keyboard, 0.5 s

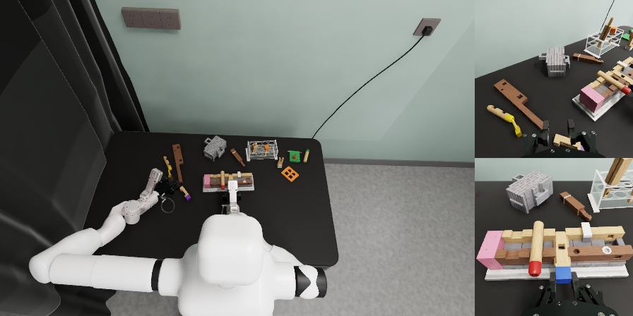R 3 1250 594, -5 50 86, 100 0 6, 22. L -265 1165 600, 48 42 77, 85 0 -53, 28. Camera 1309, 2 85 53, 100 -3 0

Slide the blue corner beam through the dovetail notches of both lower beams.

R> a2 r1 w8 k1 l1 x2
